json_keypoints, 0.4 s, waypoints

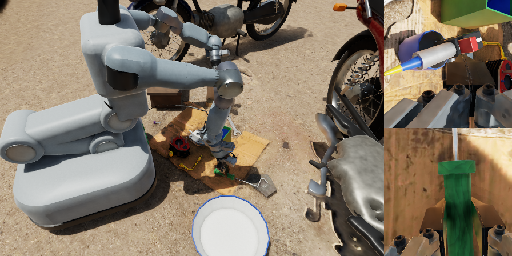R 406 -275 37, 23 -27 -93, -77 -63 -1, 22. L 539 177 259, -17 -70 -70, -65 -45 61, 0. Camera -20 -871 1109, 24 66 -71, 94 -35 0
{"right": {"points": [377.4, -241.7, 149.2, 421.8, -261.4, 37.4, 389.4, -287.9, 37.1]}, "left": {"points": [560.0, 260.4, 342.3, 532.6, 172.5, 264.8, 545.5, 181.6, 252.5]}}

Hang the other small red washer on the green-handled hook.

{"right": {"points": [377.6, -241.1, 141.6, 413.6, -267.2, 29.7, 397.7, -280.3, 29.5]}, "left": {"points": [560.0, 260.3, 342.3, 532.6, 172.4, 264.8, 545.5, 181.5, 252.5]}}
